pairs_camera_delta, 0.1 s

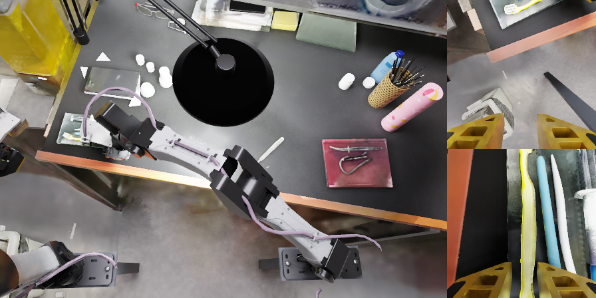R -317 -17 891, -65 7 76, 12 -97 20, 18. L -470 17 710, 7 12 99, 88 47 -12, 23. Camera 873, 7 -34 -94

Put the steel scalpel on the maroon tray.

R: position x=+11 y=-11 z=-42 rotation rx=+1.0 ry=-1.2 rz=+2.8 grip=-1 | L: position x=+0 y=+0 z=+0 rotation rx=+0.1 ry=+0.0 rz=+0.1 grip=-1
